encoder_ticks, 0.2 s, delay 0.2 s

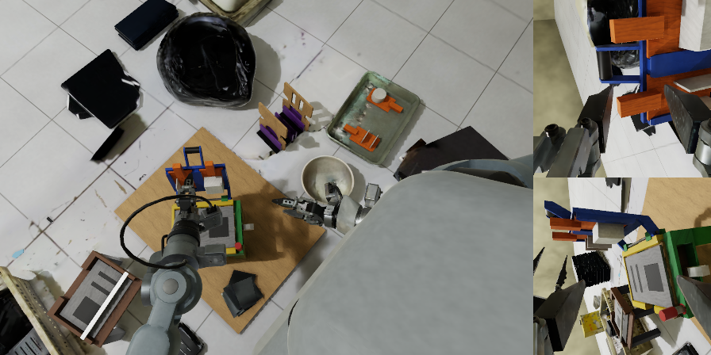R joints -116 34 3 127 113 28 -15, 243 -136 303, 83 38 -40, -37 -17 -91, 78. L joints 38 -41 33 -121 49 18 28, 437 -24 357, 62 -60 -51, -33 38 -86, 42. Camera 123 51 1200, 21 -23 -95, -75 -67 0
728,2436,2077,3492,3339,2363,1875,78,2479,1582,2420,671,2606,2255,2372,42

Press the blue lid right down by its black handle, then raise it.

728,2436,2077,3492,3339,2363,1875,78,2407,1512,2414,695,2579,2272,2492,42
